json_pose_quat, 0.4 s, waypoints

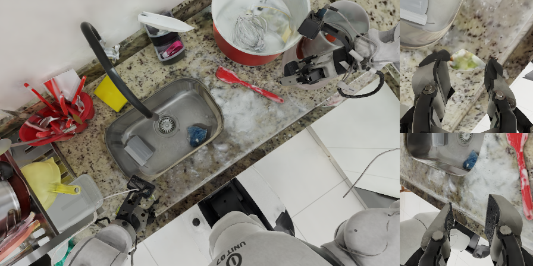R 374 -355 419, 34 61 -71, 27 -79 -55, 37. L 303 159 281, 12 -32 -94, -87 -49 5, 37. Camera 355 -72 937, 5 -3 -100, -56 -83 0
{"right": {"position": [0.374, -0.355, 0.419], "rotation": [0.316, -0.922, -0.076, -0.210], "gripper": 0.037}, "left": {"position": [0.303, 0.159, 0.281], "rotation": [0.111, 0.853, -0.491, 0.137], "gripper": 0.037}}

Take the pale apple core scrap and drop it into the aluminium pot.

{"right": {"position": [0.339, -0.212, 0.390], "rotation": [0.413, -0.898, -0.056, -0.138], "gripper": 0.036}, "left": {"position": [0.316, 0.058, 0.308], "rotation": [0.140, 0.753, -0.610, 0.205], "gripper": 0.035}}
